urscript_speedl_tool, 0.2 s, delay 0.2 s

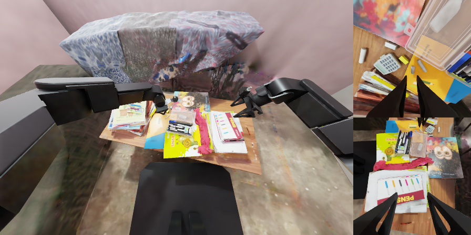R 267 405 276, -58 81 4, 8 0 100, 63. L -108 529 359, 2 100 0, 32 0 -95, 21. Base. Camera 572, -3 86 51, 100 4 0

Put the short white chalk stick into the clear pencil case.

speedl(in_tool([0.000, 0.000, 0.000, 0.00, 0.00, 0.00]), a=5) # right
rq_move(95) # right
speedl(in_tool([0.000, 0.000, 0.004, 0.02, 0.00, 0.03]), a=5) # left
rq_move(198) # left
set_base([0.000, 0.000, 0.00])
